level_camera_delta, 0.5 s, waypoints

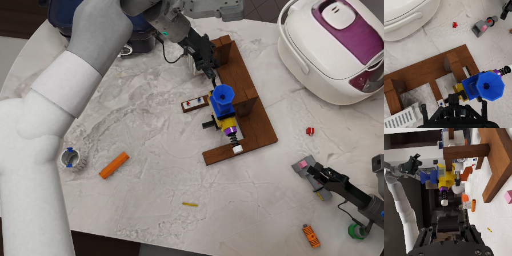R 318 780 139, -81 -3 59, -5 100 -2, 33. L 56 661 375, 59 80 -11, -4 -11 -99, 0. Camera 949, 0 95 31, 100 0 0

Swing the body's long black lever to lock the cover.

R500500500499500499501 L507542514514504512500
